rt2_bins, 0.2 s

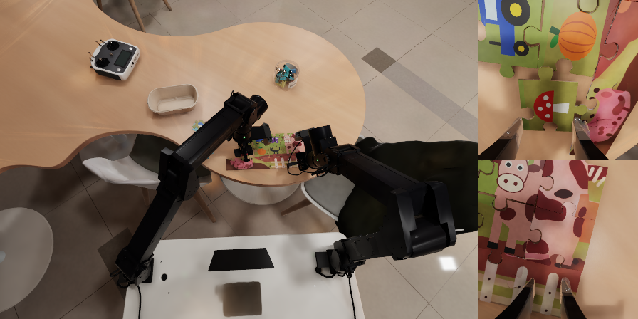R 330 -242 15, 36 6 -93, 17 -98 0, 23. L 386 -17 21, -1 3 -100, -99 -12 1, 45. Camera 11 -4 805, 39 -1 -92, -4 -100 -1

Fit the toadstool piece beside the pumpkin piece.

0 128 128 128 128 128 128 190 127 128 127 128 129 118 143
